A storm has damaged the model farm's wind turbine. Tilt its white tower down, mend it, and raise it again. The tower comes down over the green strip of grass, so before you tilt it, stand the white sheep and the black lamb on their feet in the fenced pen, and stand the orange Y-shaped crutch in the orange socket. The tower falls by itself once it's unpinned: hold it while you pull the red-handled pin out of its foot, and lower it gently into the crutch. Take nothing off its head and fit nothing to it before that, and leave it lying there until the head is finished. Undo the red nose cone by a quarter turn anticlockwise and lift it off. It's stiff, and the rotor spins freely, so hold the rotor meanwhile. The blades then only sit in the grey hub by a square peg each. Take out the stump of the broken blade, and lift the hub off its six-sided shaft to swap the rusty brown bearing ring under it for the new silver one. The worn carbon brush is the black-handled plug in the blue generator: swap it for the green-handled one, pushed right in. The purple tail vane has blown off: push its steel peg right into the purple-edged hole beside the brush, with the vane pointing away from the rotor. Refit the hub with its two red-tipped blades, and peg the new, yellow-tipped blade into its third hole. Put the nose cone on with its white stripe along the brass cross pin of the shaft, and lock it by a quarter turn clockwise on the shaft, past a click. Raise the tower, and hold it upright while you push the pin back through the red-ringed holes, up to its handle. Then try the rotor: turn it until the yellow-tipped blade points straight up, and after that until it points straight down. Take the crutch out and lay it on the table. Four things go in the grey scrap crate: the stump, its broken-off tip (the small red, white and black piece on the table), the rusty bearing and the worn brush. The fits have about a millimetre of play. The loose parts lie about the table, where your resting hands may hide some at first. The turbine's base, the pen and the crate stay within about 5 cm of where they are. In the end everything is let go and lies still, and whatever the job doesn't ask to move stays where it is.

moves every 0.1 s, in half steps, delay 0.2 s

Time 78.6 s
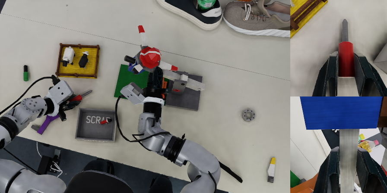C574 R511701330509496600543410492018e538691258 L449738315559571538557497418018e411674265

R499526502495502466490 L483490515504494501490
R501524502495502468490 L487492514504494501490
R501524502494502469490 L492492510
R502522501494502471490 L496494507
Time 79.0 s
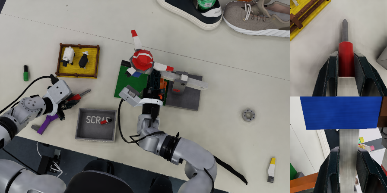C574 R510705330508497600526403495018e536690260 L448738316558571539558498418018e411674265

R502520501495502472490 L497496505
R502512501497502482490
R504510501498502484490
R504512501498502484490
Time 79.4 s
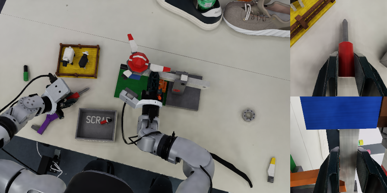C574 R509708330508499600511401498018e534690261 L447737317558571541559499419018e411674265

R504512501497502482490
R504512501498502484490
R504510501498502486490
R504510501498502486490
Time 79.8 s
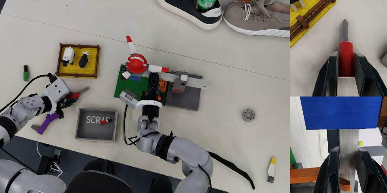C574 R510710330508500600504400499018e533690261 L447737317558571541559499419018e411674265

R504506501499502490490
R504504501498502492490
R502504501498502494490
R502504501498502494490
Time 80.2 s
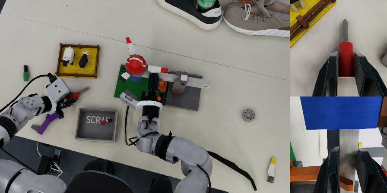C574 R510711330508500600500400500018e533690262 L447737317558571541559499419018e411674265

R502504501
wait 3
R502502499499500496490 L500500500500500500519
R502502501499500498490 L500500500500500500519
R504502501499502498519 L495490495500500500513
R504502501499502498519 L489480491
R505506486498502499513 L483462482
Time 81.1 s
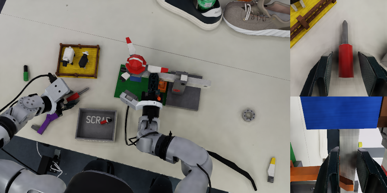C574 R510711330507500600499400500020e533690262 L447737317557571541559499419035e411673264

R503508472 L481450476
R500510452 L499434482500502494523
R496510439494502502500 L520426488504502491523
R495510443493502504500 L529438492503500489512
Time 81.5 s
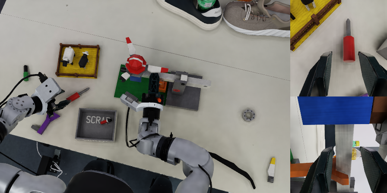C574 R510710327507498600498400498035e534690261 L442730315556571543560501420041e409666261

R495500458489498511471 L537444498503500489500
R497492468484496519471 L545442504505500488500
R496490470482496526484 L550436507507500488500
R494500477483496521500 L536456503504500491500
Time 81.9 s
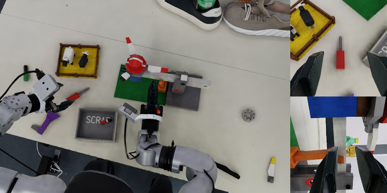C574 R509708319507499600502400499015e537693258 L447717315561566545559500420058e409660258

R495500483483496521500 L539458506504500491500
R498496484481496522500 L546452508506498490500
R498492484480494526500 L555440512507500488500
R498500486482494519500e516484498 L541458506504500493500
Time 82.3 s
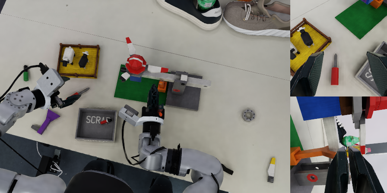C574 R509705316504506600515401505004e541691256 L454708317564560548560500420058e409657257

R499500490483494521500e518478497 L544462509504500491500
R497498490482494524500 L554460508506502490500
R498494492481494528500 L566452513509502487500
R496498493483494521500 L546466508506500490500
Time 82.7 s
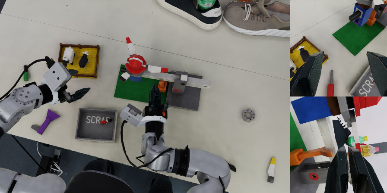C574 R510702315500513599527404512004e544688256 L462699319568554550560499420058e409657258

R499496496483494521500 L550474509506502490500
R499496498482494524500 L561474512509502489500
R502492499481494528500 L579468516513504486500
R498498499485494521500 L553478513510502491500
